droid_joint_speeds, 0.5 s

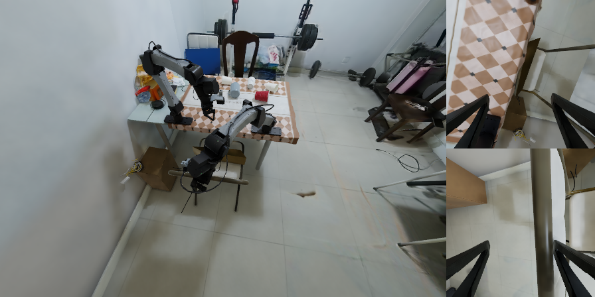R joints 148 143 139 -63 10 62, -470 20 101, -24 35 -91, 96 -5 -27, 98. L joints -106 75 64 -63 -7 -33, -53 45 154, 4 -30 -95, -95 -31 5, 98. Camera -718 -129 737, 58 9 -81, 16 -99 0

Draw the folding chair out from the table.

[0.02, 0.10, 0.14, 0.08, -0.04, 0.05, 0.00, -0.31, 0.26, -0.02, 0.22, -0.02, -0.02, 0.00]
